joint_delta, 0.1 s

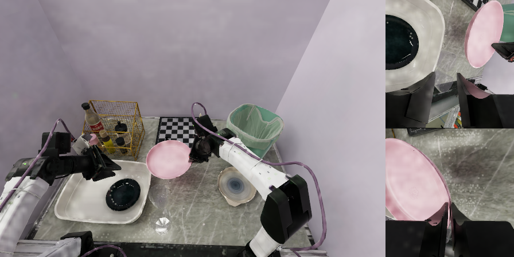R joints 32 95 85 -47 -3 44, 325 -62 183, 43 33 -84, -9 -91 -40, 3. L joints 7 58 61 -56 31 -33, 234 229 230, 56 -46 -69, 27 -69 68, 35. Camera -99 -64 803, 70 0 -71, 3 -100 2

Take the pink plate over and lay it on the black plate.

R502495524497497504497 L392549595476361412506
